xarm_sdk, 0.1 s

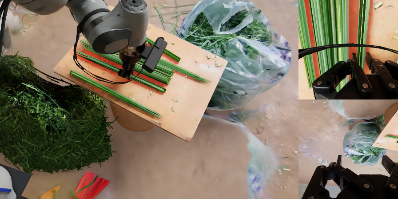R 353 -432 395, 48 0 -88, -3 100 -2, 87. L 507 123 16, 0 -1 -100, -99 11 0, 25. Camera 1 -11 854, 46 3 -89, 29 -95 11
right.set_servo_cartesian([353.1, -432.1, 394.7, -178.8, 28.6, -177.8])
right.set_gripper_position(846)
left.set_servo_cartesian([507.4, 123.0, 15.6, 179.8, -0.6, -96.4])
left.set_gripper_position(242)

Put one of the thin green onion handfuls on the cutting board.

left.set_servo_cartesian([506.2, 123.7, 16.6, 179.6, 0.0, -96.4])
left.set_gripper_position(314)
